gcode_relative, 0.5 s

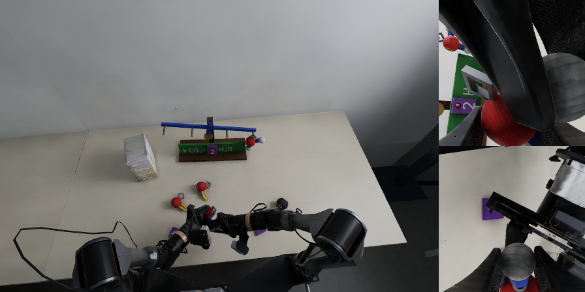R 142 1 132, 10 88 -46, 17 44 88, 29. L 200 21 118, 68 -62 -39, -54 -5 -84, 45. Camera -87 -25 983, 56 -3 -83, -9 -100 -3

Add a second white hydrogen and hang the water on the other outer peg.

T1 G91 G1 X0.5 Y0.0 Z0.2 A0.0 B0.0 C-0.1 S0.0
T2 G91 G1 X0.3 Y0.7 Z-0.8 A0.1 B0.1 C0.2 S0.0
